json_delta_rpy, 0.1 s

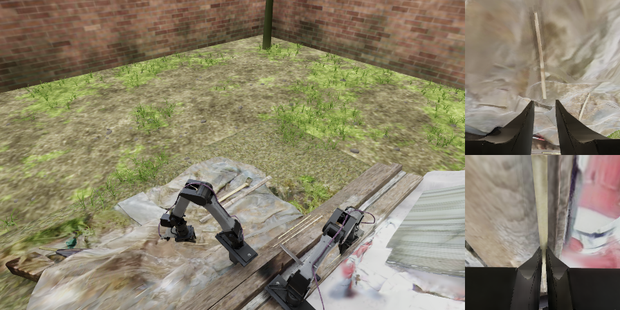R 421 -191 44, -10 -22 -97, -8 -97 23, 3. L -123 415 17, 13 -2 -99, 59 81 6, 23. Camera -523 -376 1310, 52 59 -62, 75 -66 0

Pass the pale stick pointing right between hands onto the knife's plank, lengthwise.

{"right": {"position": {"x": -1.0, "y": -0.7, "z": -0.9}, "grip": 0.19}, "left": {"position": {"x": 2.6, "y": 1.4, "z": -7.1}, "rotation": {"roll": 0.0, "pitch": 0.4, "yaw": 0.0}, "grip": 0.28}}
